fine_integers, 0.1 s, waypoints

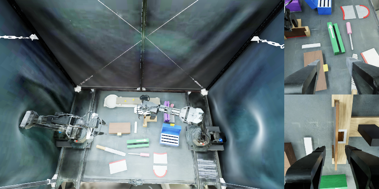R 157 -25 97, 1 2 -100, 1 -100 -2, 29. L -12 215 313, -5 -78 -62, -100 6 0, 40. Camera -218 -1 1239, 44 -1 -90, 2 -100 2
15705,-2541,9670,-31196,-229,-169,2926,-1150,21488,31278,16216,-17286,7885,3978

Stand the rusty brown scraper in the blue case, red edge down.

15709,-2741,7470,-31407,-213,-60,3000,-1210,21102,30266,16352,-17670,7699,4016
